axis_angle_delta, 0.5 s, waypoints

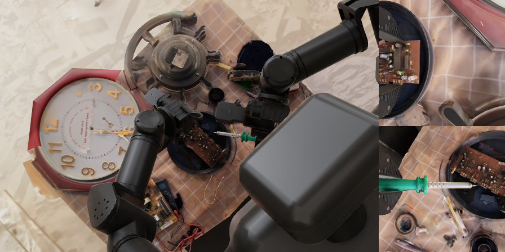R 103 -141 132, -21 2 -98, 52 -84 -13, 21. L 276 -11 21, -26 -1 -97, 4 -100 0, 72. Camera 156 106 1185, 12 -11 -99, -69 -72 0

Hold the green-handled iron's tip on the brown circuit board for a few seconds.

right position: -0.4 -0.9 -1.6; rotation: -0.09 -0.43 -0.90 20.3; gripper: 0.0
left position: 0.0 0.0 0.0; gripper: 4.5
